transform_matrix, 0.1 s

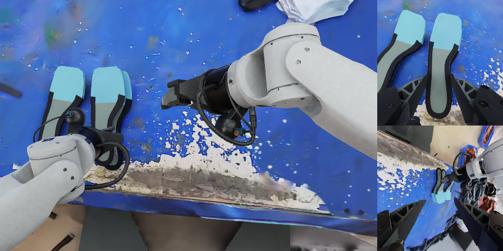R 370 23 246, 6 62 -78, -21 78 60, 70. L 366 211 53, 51 -3 -86, 17 -97 14, 49. Camera 110 -10 927, 31 2 -95, 6 -100 0
right matrix: -0.976 -0.211 0.059 0.370 -0.130 0.775 0.618 0.023 -0.176 0.595 -0.784 0.246; gripper: 0.070
left matrix: 0.840 0.175 0.514 0.366 0.224 -0.974 -0.035 0.211 0.495 0.144 -0.857 0.053; gripper: 0.049

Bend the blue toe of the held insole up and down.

right matrix: -0.976 -0.210 0.059 0.370 -0.130 0.776 0.618 0.023 -0.175 0.595 -0.784 0.246
left matrix: 0.841 0.175 0.512 0.367 0.225 -0.974 -0.037 0.199 0.492 0.146 -0.858 0.045; gripper: 0.006
